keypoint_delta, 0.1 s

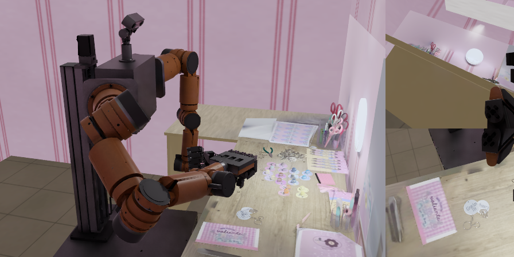R 137 742 1418, -14 98 17, -95 -9 -29, 51, tips -96 -73 150, -104 -125 153, -79 -143 151, -37 -90 44, -19 -109 35. L 111 847 1770, 96 0 -28, -11 -93 -36, 35, tips -96 78 145, -93 111 147, -69 129 147, -37 91 42, -18 109 34. Base. Camera 856, 0 34 94, 100 0 0

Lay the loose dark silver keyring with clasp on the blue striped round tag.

R500502500496500499505501502t500500500i500500500m501501500r500500500l500500500 L500503500501503502500495499t500500500i500500500m500500500r500500500l500500501
